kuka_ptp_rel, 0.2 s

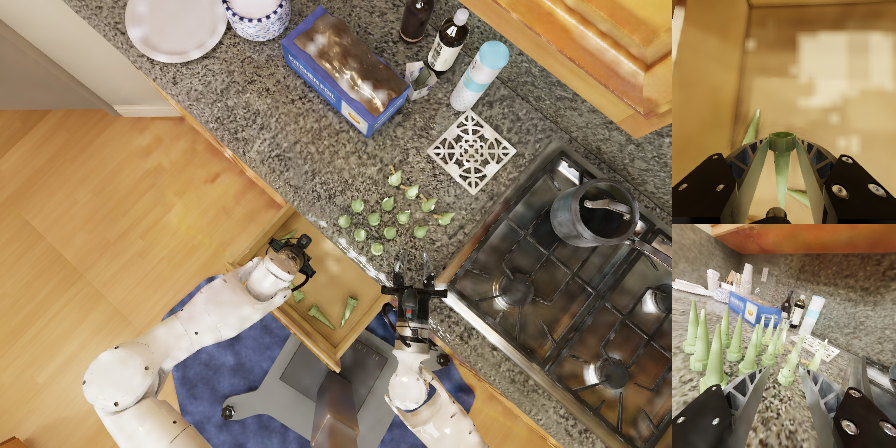R joints -49 -67 14 -104 39 22 -47, 539 113 64, 90 41 -16, 44 -84 31, 39. L joints 43 -12 -16 -101 -97 46 25, 413 379 -137, 31 2 -95, -14 -99 -7, 30. Camera 397 250 952, 13 7 -99, 51 -86 0

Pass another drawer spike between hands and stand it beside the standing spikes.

R: PTP_REL {A1 0.63, A2 3.49, A3 -7.32, A4 -0.75, A5 -14.52, A6 -4.46, A7 3.08}
R: GRIP(39.4)
L: PTP_REL {A1 -2.43, A2 0.68, A3 -2.38, A4 -2.35, A5 -10.18, A6 3.17, A7 7.81}
L: GRIP(0.0)
